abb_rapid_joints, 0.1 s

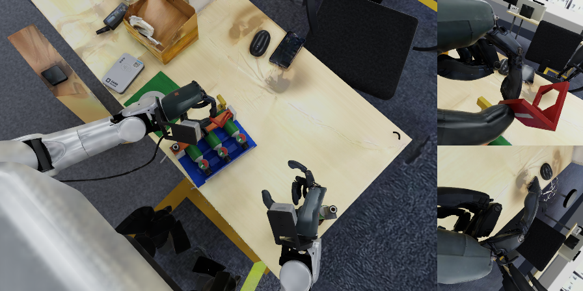R joints -8 -7 32 -96 13 1 -13, 366 -59 251, 17 95 -28, 88 -2 48, 58, tips 23 87 132, 2 167 142, -23 94 76, -48 99 82, -69 120 74. L joints -4 22 -23 -91 -29 6 -11, 392 162 190, 33 -73 -60, -88 -1 -47, 1, tips 20 -69 82, 7 -122 130, -18 -102 65, -33 -120 76, -54 -128 64. Camera 180 -41 901, 23 20 -95, 66 -75 0
T_ROB_R: MoveAbsJ [-7.7,-7.2,31.6,-96.4,13.4,1.0,-12.7], vmax, fine, tool0;
T_ROB_R: g_MoveTo 57.9;
T_ROB_R: Set_thumb [23.3,86.9,131.8];
T_ROB_R: Set_index [2.0,166.9,142.1];
T_ROB_R: Set_middle [-22.6,94.1,76.0];
T_ROB_R: Set_ring [-47.5,98.8,82.4];
T_ROB_R: Set_little [-69.0,120.5,74.2];
T_ROB_L: MoveAbsJ [-4.4,21.8,-22.5,-91.0,-29.5,5.5,-10.9], vmax, fine, tool0;
T_ROB_L: g_MoveTo 0.9;
T_ROB_L: Set_thumb [20.2,-68.8,81.9];
T_ROB_L: Set_index [7.5,-121.9,129.8];
T_ROB_L: Set_middle [-17.9,-101.5,65.4];
T_ROB_L: Set_ring [-32.9,-120.0,75.9];
T_ROB_L: Set_little [-54.1,-128.1,63.9];

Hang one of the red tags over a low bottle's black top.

T_ROB_R: MoveAbsJ [-17.8,-2.4,35.8,-86.9,13.7,5.5,-17.1], vmax, fine, tool0;
T_ROB_R: g_MoveTo 65.8;
T_ROB_R: Set_thumb [23.4,86.0,131.9];
T_ROB_R: Set_index [1.9,167.9,142.1];
T_ROB_L: MoveAbsJ [-3.9,12.9,-22.9,-87.6,-24.9,11.9,-18.5], vmax, fine, tool0;
T_ROB_L: g_MoveTo 0.0;
T_ROB_L: Set_thumb [20.1,-68.1,81.7];
